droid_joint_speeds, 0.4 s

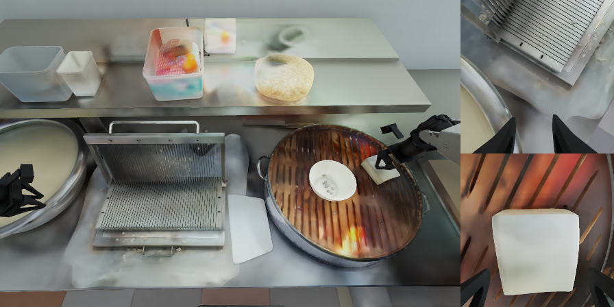R joints -67 -66 94 75 -71 -53 14, 599 -501 168, 13 5 -99, 34 -94 0, 89. L joints -26 58 26 -92 -2 17 79, 412 597 248, 22 -36 -91, -85 -53 0, 33. Torso joints -135. Base. Camera 161 59 849, 57 0 -82, 1 -100 0

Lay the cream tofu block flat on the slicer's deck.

[0.01, 0.01, 0.01, -0.02, 0.01, 0.02, 0.00, 0.00, 0.00, 0.00, 0.00, 0.00, 0.00, 0.00, 0.00, 0.63, 0.000, 0.000, 0.000, 0.000]
